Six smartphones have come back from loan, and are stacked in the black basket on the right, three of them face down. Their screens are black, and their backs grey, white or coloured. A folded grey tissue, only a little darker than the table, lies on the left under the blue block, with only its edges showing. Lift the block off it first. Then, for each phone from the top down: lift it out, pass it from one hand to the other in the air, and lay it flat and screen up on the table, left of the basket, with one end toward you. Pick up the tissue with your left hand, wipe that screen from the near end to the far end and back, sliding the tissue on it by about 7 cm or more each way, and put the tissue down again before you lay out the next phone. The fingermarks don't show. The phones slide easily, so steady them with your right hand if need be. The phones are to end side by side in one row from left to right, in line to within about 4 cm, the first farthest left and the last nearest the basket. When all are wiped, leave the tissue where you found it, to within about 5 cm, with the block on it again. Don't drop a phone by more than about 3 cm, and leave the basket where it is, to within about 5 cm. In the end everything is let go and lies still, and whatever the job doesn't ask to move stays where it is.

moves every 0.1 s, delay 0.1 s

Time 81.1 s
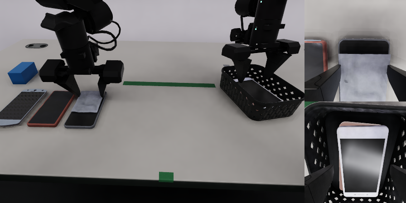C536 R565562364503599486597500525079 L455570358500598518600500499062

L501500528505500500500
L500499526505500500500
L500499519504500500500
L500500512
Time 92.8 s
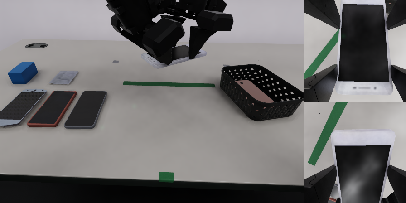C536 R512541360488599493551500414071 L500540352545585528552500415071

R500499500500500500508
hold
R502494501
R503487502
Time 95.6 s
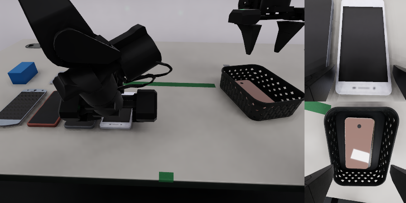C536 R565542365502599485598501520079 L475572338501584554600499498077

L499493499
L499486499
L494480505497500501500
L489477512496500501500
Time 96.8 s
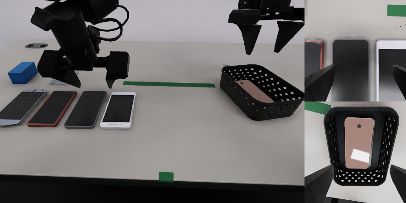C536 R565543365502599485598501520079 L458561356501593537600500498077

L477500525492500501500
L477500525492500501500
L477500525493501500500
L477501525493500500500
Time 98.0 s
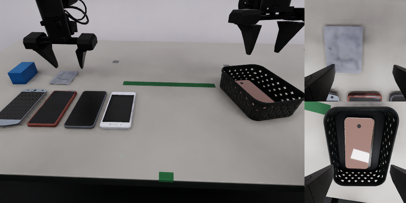C536 R565543365503599485598501520079 L431563386499600508600501498077

L490504512496500500500
L488503514497500500500
L490504510497500500500
L495502505
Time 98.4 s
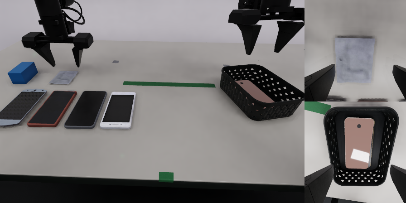C536 R565543365503599485598501520079 L427564390499600504600501498077

L497504503
L497505503499500500500
L497505504
L497504504499500500500
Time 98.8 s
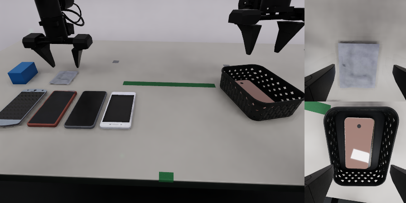C536 R565543365503599485598501520079 L425566392499600502600501498077

L497505503498500500500
L497504503
L497504503
L498503502
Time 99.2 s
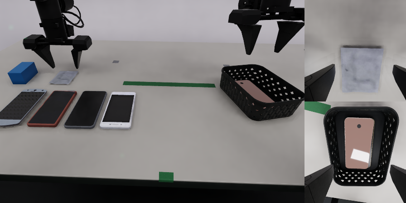C536 R565543365503599485598501520079 L424568394499600500600501498078

hold
hold
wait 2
R500504501 L500504499499501500500
R500510500 L500509499
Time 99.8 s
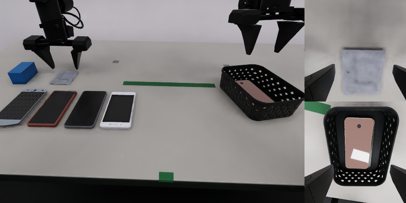C536 R565543365503599485598501520079 L424568394499600500600501498078

R499520500500502500500 L500511499
R499528501 L501512499
R499532502500503500500 L501509500
R499533502 L501506499
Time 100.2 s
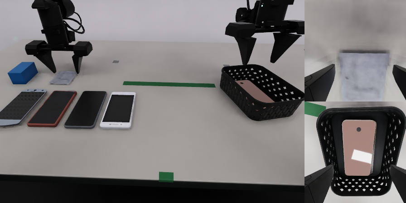C536 R565551365502599485598500518079 L424572394499600499600501497078

R499528502500502500500 L500503499
R499523501 L500502499
R500516501501502500500 L499501499500501500480
R500511501 L500500500500501500480
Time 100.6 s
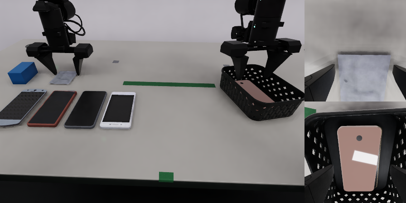C536 R565562365502599485599500515079 L424574394499600499600501497074

R500505501 L500500499500500501487
hold
L500492500
L500484500
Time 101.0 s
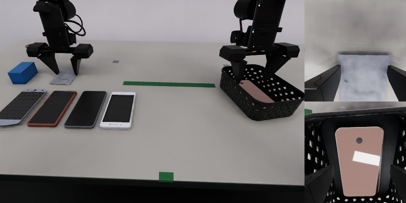C536 R565564365502599486599500514079 L424573393499600500600501496062

L507479493500500500506
L515478485
L523485479
L526490476501500500500
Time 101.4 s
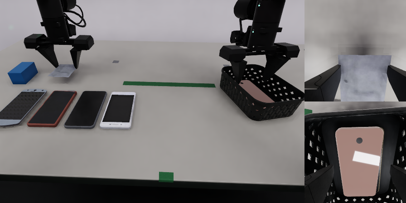C536 R565564365502599486599500514079 L428565390499600500600501496062

L526495475
L526497475502500500500
L526498475
L527499475502499500500
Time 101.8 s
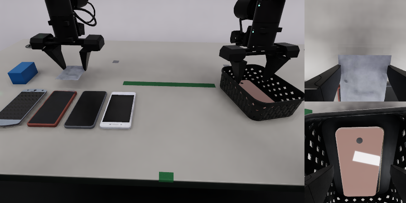C536 R565564365502599486599500514079 L439563380499600501600501496062

L528499475
L526500475
L526500475501500500500
L527500475
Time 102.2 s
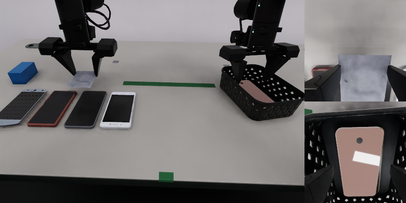C536 R565564365502599486599500514079 L450563370499600503600501497062

L527500475502500500500
L527500475
L526501475502500500500
L525501477
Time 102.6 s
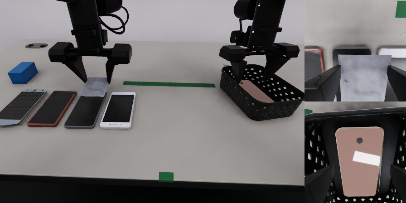C536 R565564365502599486599500514079 L460563360500600506600501497062

L516501485
L513502488
L513502488501499500500
L515502486
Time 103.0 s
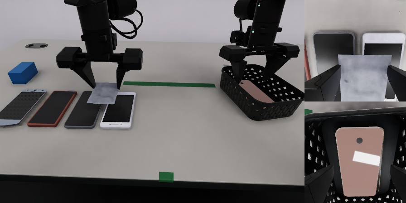C536 R565564365502599486599500514079 L467563354500600507600501497062

L511501490
L508503492
L507504494
L505504495501500500500
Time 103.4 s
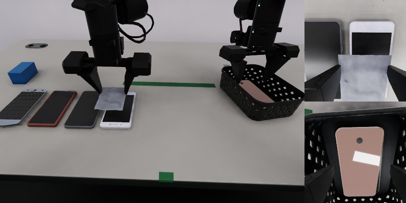C536 R565564365502599486599500514079 L472564350500600507600500498062

L504503496
L503502496
L504502496
L503503497
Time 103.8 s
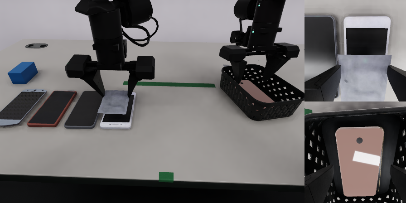C536 R565564365502599486599500514079 L474565348500600508600500497062

L503503497
L501501498
hold
hold
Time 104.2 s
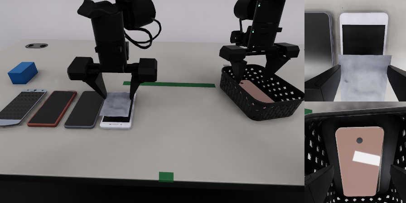C536 R565564365502599486599500514079 L475566347500600508600500497062

hold
L500504497
L500507492
L500511492
L500512494
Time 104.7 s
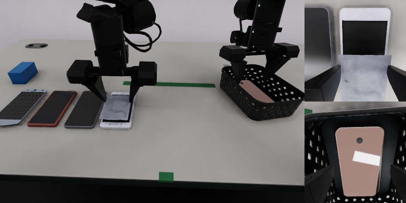C536 R565564365502599486599500514079 L475567346500600508600501497062

L500510497
L500508498
L501504503
L500501507501500500500
